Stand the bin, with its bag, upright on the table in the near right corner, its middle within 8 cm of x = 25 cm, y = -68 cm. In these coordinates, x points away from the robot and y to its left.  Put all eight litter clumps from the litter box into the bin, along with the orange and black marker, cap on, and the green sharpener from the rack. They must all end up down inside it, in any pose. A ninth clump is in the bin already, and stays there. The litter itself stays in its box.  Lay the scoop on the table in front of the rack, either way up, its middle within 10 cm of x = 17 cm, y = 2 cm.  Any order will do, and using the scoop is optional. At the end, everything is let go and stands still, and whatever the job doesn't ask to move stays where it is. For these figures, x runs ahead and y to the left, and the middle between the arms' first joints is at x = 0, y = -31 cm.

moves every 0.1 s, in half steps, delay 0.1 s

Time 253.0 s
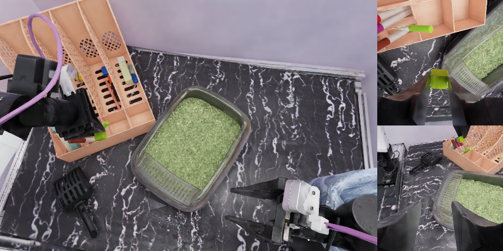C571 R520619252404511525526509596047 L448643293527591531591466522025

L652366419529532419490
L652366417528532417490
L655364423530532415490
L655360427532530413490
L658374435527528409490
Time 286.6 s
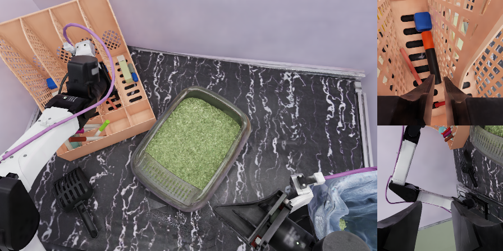C571 R516620250429533562523594476045 L437671345493563578596482523012

L507560493494506501500
L507556493492506501500
L505552491492506501500
L505550489490506501500
L505552489490506501500
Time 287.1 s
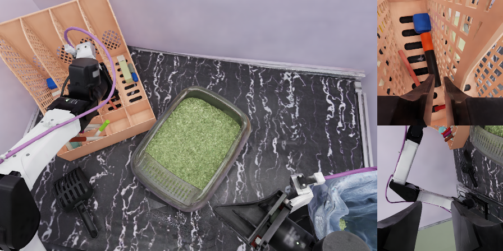C571 R516620250429533562523594476045 L437672345493562578596482523012

L505552489490506501500
L502548488490504501500
L503532490492504501500
L504510497
L502494502
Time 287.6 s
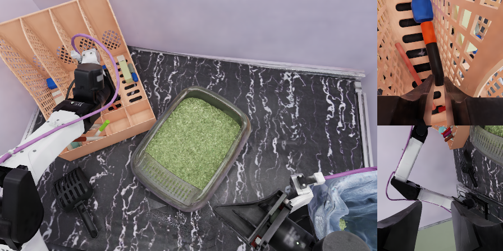C571 R516620250429533562523594476045 L438680343494566575596484522012

L501492504
L500492502
L501492504
L500492502
L500492502
L500492502
L500492502
L500492502
L500492502
L500498502
L502504502
L504510501
L504514501
L504520501
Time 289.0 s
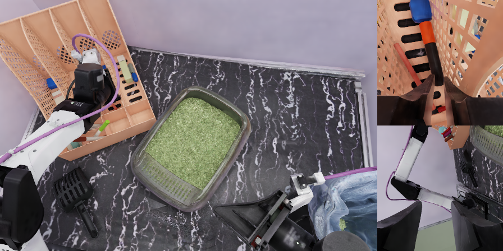C571 R516620250429533562523594476045 L438679344494565576596484521012

L504524497
L504530497
L503534495
L503536495
L503540493
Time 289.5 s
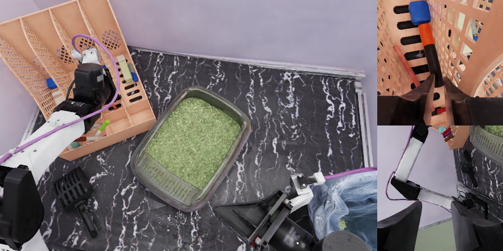C571 R516620250429533562523594476045 L438679344494564577596483521012

L503538493
L503536493
L503532493
L503532492
L503532492
L503532492
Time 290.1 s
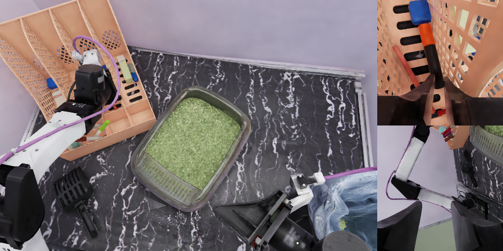C571 R516620250429533562523594476045 L438680344494564577596483521012

L503528493
L503518493
L501510496
L501510494
L501510494
L501510494
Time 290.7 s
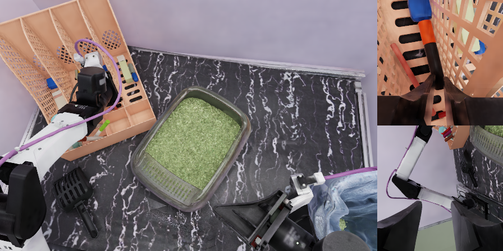C571 R516620250429533562523594476045 L438683344494564577596483521011

L501508494
L501508494
L501508496
L501508496
L501508496
L501508496
L499506496
L499506496
L501506496
L499506496
L499506496
L499506496
L501506496
L499506496
L499506496
L499506496
L499504496496498499500
L499506494
L497506494496496501500
L497506494494496503500
L495504491493494505500
L493504491493492507500
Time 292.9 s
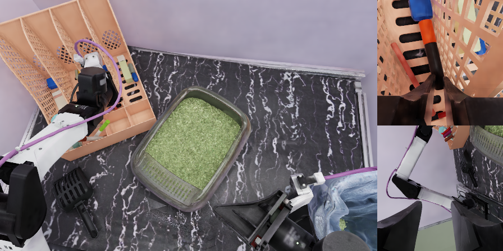C571 R516620250429533562523594476045 L438683344493564576596483523011

L492506489493490509500
L490506487493490509500
L492506487493490509500
L492506489493492507500
L492506489493494507500
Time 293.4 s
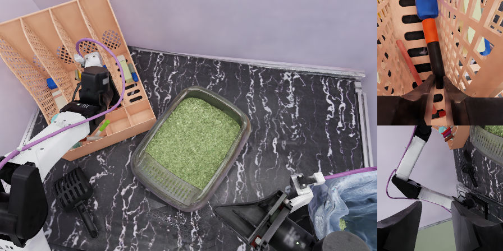C571 R516620250429533562523594476045 L437683343486566574595488528011

L495506491493494505500
L495506491495496505500
L495506493496498503500
L495506493
L497506492
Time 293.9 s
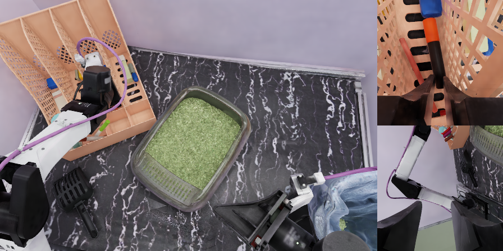C571 R516620250429533562523594476045 L437683343484566573595489530011

L497506492
L497506494
L497506494
L497504496
L497504496
L497504496
L497504496
L497504496
L497504496
L497504496
L497504496
L497504496
L499506494
L499508492496498501500
L501508490
L500508488
L502508486494498499500
L502508484492498499500
L504508483490498499500
L503510479488498500500
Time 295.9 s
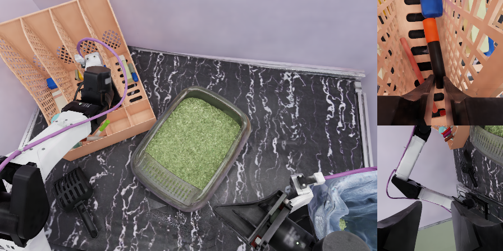C571 R516620250429533562523594476045 L436683343483566573595490531011

L503510479488498498500
L505510477486498498500
L504510475486500498500
L504510475486500498500
L505510477486502500500
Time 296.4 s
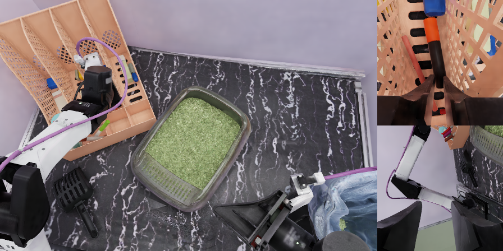C571 R516620250429533562523594476045 L436683342482567572594490533011

L505508477486502500500
L505510477486502500500
L505510479488502500500
L505508481488502500500
L505508481488502500500
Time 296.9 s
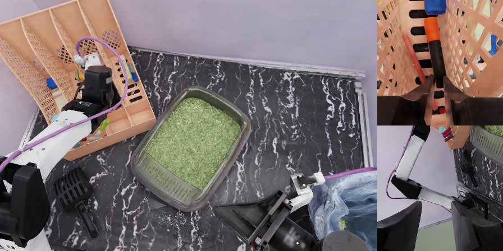C571 R516620250429533562523594476045 L436683342482567572594490533011

L505510481488502500500
L503508481490502499500
L504508483490502499500
L504508483492504499500
L504508485492502499500
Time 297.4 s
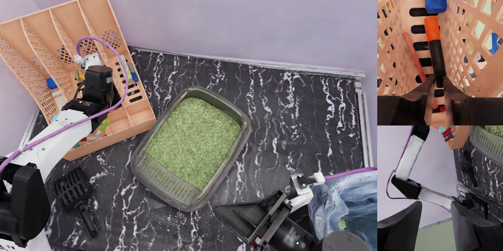C571 R516620250429533562523594476045 L436683341481568570594491534011

L504508485492504499500
L504508485492502499500
L502508486492502499500
L502508486492502499500
L502508488492504499500
L504508487494504499500
L504508487494504499500
L502508488494502499500
L502508488494502499500
L502508488494502499500
L502508488492502499500
L502508486492502499500
L502508486490502499500
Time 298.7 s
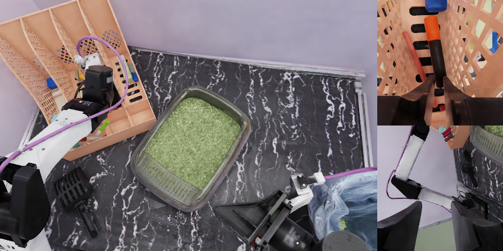C571 R516620250429533562523594476046 L437683341481569570594491534011

L502508484490502499500
L502506484490502499500
L500506484490500499500
L498506484490500499500
L498506484488500502500
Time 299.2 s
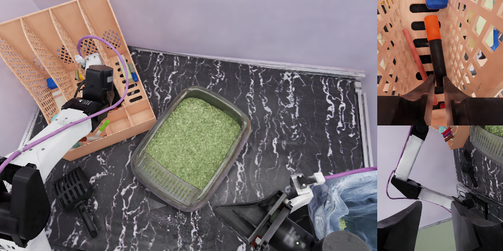C571 R516620250429533562523594476046 L437683340481571568593492535011

L498506486490500501500
L498506488490500501500
L497506492494500501500
L495506495
L495504497
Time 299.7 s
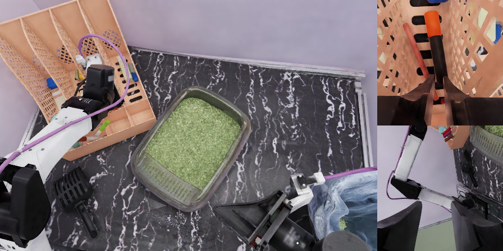C571 R516620250429533562523594476046 L437683339481573566594493535011

L495504497
L495504497
L495504497
L495504497
L495504497
L495504497
L495504497
L495504497
L495504497
L495504497
L495504497
L497504494496500499500
L497504494494500499500
L499504492493500497500
L501506492492500497500
L501506494493502495500
L503506493491502495500
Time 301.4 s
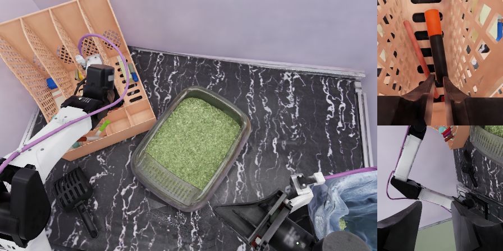C571 R516620250429533562523594476046 L437683337481575564593494535011

L503506495493502495500
L503506495493502495500
L502504500495502495500
L500504502
L501504504
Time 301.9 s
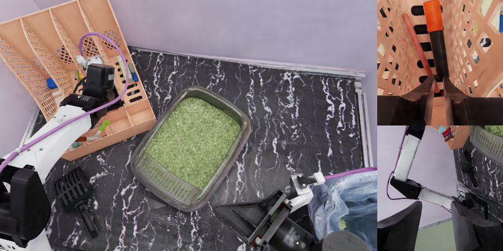C571 R516620250429533562523594476046 L438683335483578561594494534011

L499498508
L497492510
L494480517506498497500
L493466523510498499500
L494454525510498499500
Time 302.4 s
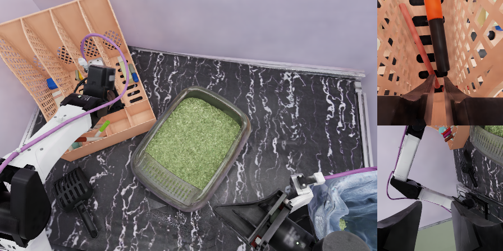C571 R516620250429533562523594476046 L439685333484581557594495534011

L496442527512498498500
L496434529514500498500
L497428535518500497500
L500428538518502495500
L502430540517502491500
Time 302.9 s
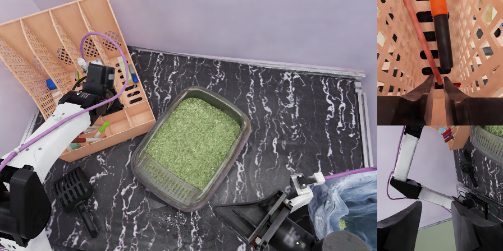C571 R516620250429533562523594476046 L437684330482584552594498535011

L506432544516504486507
L507438546516506482507
L509440547515506480509
L507444549515506480505
L507442551520504485500
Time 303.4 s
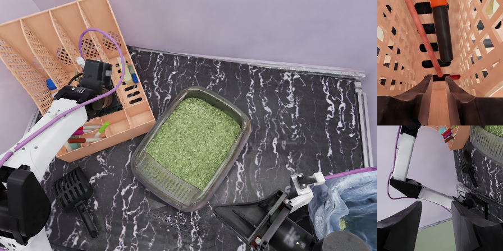C571 R516620250429533562523594476046 L438683328489589545594494534021

L508440555525504488500
L504438556527502492500
L502438558527502492500
L502438558527502492500
L502442556527502494500
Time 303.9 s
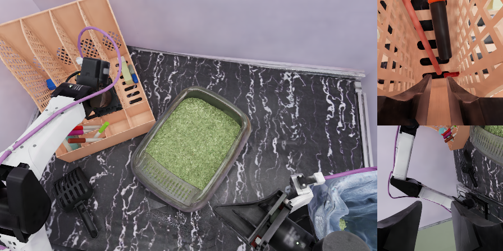C571 R516620250429533562523594476046 L440682329493590544594491532022

L496450553528500498500
L494460545524498499500
L496464541522498499500
L499466535518498499500
L500470526516498500500
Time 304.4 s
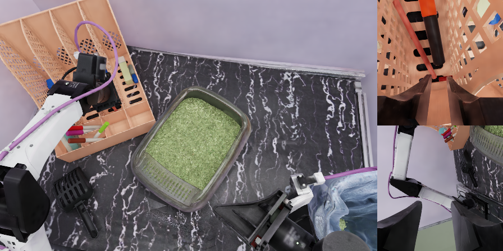C571 R516620250429533562523594476046 L439679333495586550594488531022

L500476516512498500500
L499484508506498501500
L500488502
L500492498
L499494496
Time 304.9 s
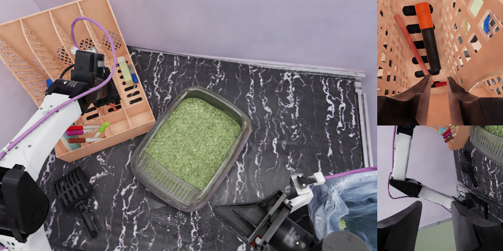C571 R516620250429533562523594476046 L439677336494584554594486531022

L501496496
L501498496
L501502496
L501506496
L501506496
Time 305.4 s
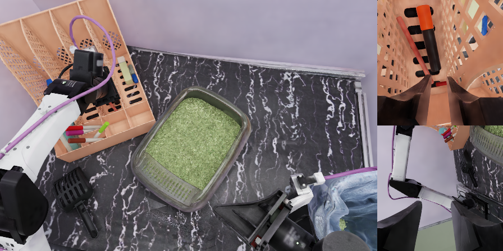C571 R516620250429533562523594476046 L439676336494584555594487531022

L501504496
L499504496
L499504496
L499504496
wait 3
L500512500
L498520502502500500500
L496528503
L496538503
